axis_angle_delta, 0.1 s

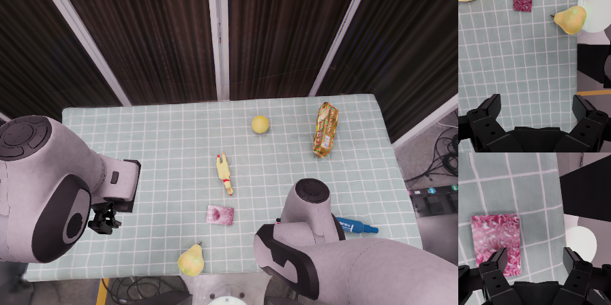R 271 -170 36, -26 -1 -97, -96 5 26, 68. L 320 247 295, -3 1 -100, -100 0 3, 85. Camera 198 -12 915, 38 3 -92, 5 -100 -1

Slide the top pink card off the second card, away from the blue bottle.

right position: -0.4 0.3 -1.5; rotation: 0.56 0.79 0.26 2.3
